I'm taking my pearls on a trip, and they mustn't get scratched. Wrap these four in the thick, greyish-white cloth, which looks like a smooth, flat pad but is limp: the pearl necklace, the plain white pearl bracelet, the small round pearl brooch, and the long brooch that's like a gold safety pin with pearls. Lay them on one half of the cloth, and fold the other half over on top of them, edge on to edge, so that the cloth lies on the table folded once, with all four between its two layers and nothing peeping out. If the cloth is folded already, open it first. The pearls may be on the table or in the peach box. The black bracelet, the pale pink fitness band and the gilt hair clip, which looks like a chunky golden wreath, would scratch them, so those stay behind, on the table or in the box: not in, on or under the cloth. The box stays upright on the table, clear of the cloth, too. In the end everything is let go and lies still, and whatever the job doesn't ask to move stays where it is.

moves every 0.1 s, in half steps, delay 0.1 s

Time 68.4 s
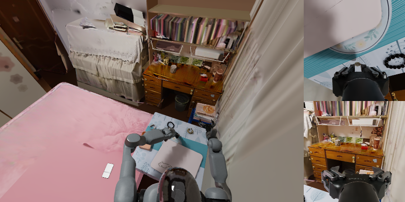C548 R619761426510524596599500489102e611773268 L557820409548581534444499583019e446717345

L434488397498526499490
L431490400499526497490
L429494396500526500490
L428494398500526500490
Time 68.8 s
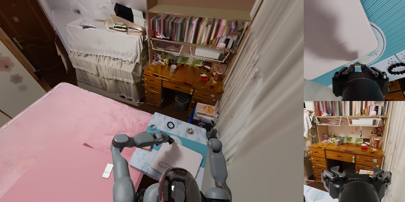C548 R619761426510524596599500489102e611773268 L543819392552581526457498590019e429712341

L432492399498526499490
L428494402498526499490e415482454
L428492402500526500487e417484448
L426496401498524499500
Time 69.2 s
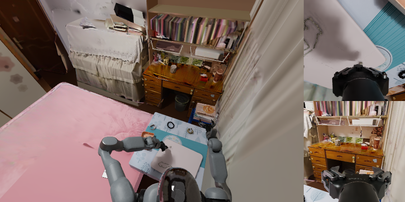C548 R619761426510524596599500489102e611773268 L525818370557581515477499597000e412707333

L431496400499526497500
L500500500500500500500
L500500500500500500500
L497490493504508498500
